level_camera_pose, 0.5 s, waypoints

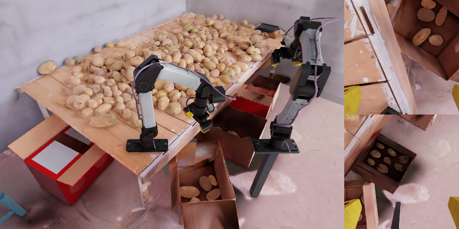R 549 575 1021, 2 90 44, 100 -2 0, 94. L 117 784 818, -5 99 11, 59 12 -80, 94. Camera 1325, 0 66 75, 100 0 0
R637644505502590544600498500094 L529696455495599511559512420094

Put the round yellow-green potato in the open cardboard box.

L514689488489598518559521422094
